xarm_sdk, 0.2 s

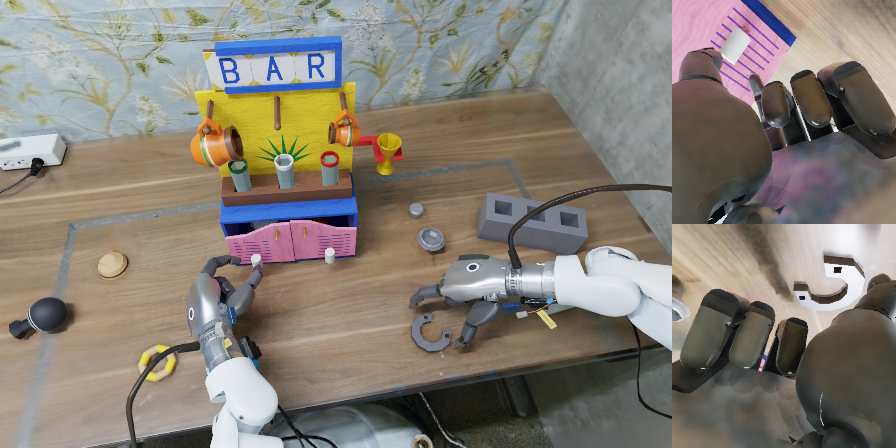R 376 -227 38, -12 21 -97, -87 -50 -1, 87, tips -67 -111 235, -68 -219 235, -22 -139 139, -2 -145 133, 13 -153 127. L 534 106 88, 64 -58 -50, 59 79 -17, 33, tips -53 149 218, -54 194 219, -21 150 135, -3 156 125, 14 163 110. Camera 108 26 793, 57 -12 -82, -20 -98 0
right.set_servo_cartesian([375.6, -226.6, 38.2, -179.7, 13.9, -59.9])
right.set_gripper_position(788)
right.move_thumb(-66.9, -111.1, 234.8)
right.move_index(-68.1, -218.7, 234.9)
right.move_middle(-21.6, -139.5, 139.5)
right.move_ring(-1.9, -144.7, 133.5)
right.move_little(12.7, -153.3, 126.5)
left.set_servo_cartesian([534.0, 106.2, 88.3, -161.1, 58.3, 159.6])
left.set_gripper_position(293)
left.move_thumb(-53.1, 149.3, 217.8)
left.move_index(-54.1, 194.3, 218.8)
left.move_middle(-20.6, 150.5, 135.3)
left.move_ring(-3.0, 156.5, 125.4)
left.move_little(14.2, 163.4, 110.0)

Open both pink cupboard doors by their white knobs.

right.set_servo_cartesian([388.3, -216.4, 50.5, -177.1, 5.9, -56.4])
right.set_gripper_position(809)
right.move_thumb(-66.9, -111.3, 234.9)
right.move_index(-68.0, -218.5, 235.0)
left.set_servo_cartesian([534.1, 106.2, 88.2, -161.2, 58.3, 159.5])
left.set_gripper_position(289)
left.move_ring(-2.9, 156.4, 125.6)
